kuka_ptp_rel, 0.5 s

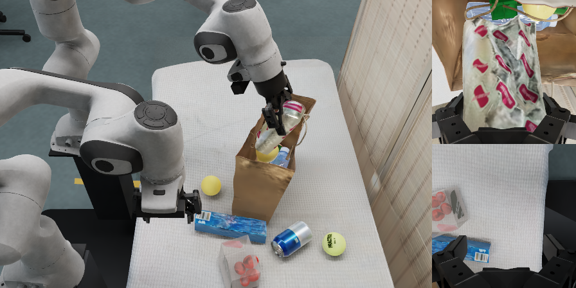R joints -1 -40 1 -154 0 114 45, 329 -247 289, -2 -1 -100, -100 -1 2, 85. L joints -10 1 -12 -117 2 144 132, 608 8 347, 40 -15 -90, 34 94 0, 76. Camera 444 -735 1108, -1 66 -75, 100 2 0

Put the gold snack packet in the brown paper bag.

R: GRIP(85.0)
L: PTP_REL {A1 -0.03, A2 2.63, A3 0.04, A4 -4.43, A5 1.32, A6 7.03, A7 -1.02}
